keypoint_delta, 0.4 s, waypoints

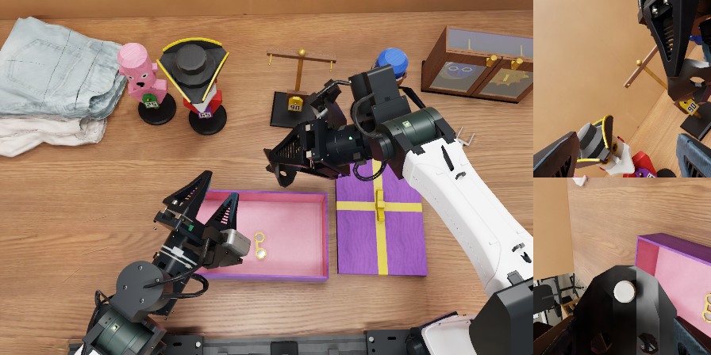R 31 676 266, -82 57 1, 57 82 4, 54. L -70 636 204, 47 -1 88, 59 75 -30, 59. Camera 899, 0 94 33, 100 0 0

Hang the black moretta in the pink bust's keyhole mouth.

R526475515510501507455438487 L529500518514500482554505475
